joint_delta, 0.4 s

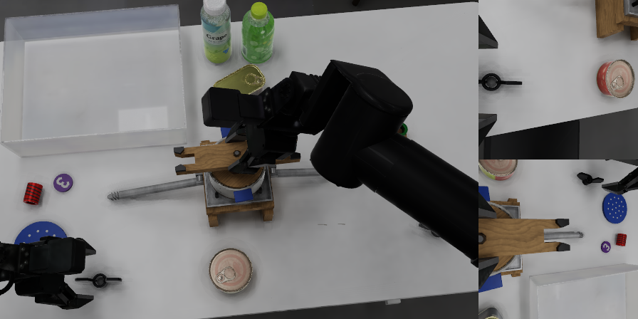R joints -69 -22 77 -73 -18 36 61, 529 8 182, -4 49 -87, 100 8 0, 40. L joints -15 63 -40 -101 6 14 -58, 359 266 73, 0 -51 -86, -100 -1 0, 69. Camera 217 14 1034, 33 -1 -94, -3 -100 0

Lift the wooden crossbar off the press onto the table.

R471484489457488537517486 L438427506445503653490501
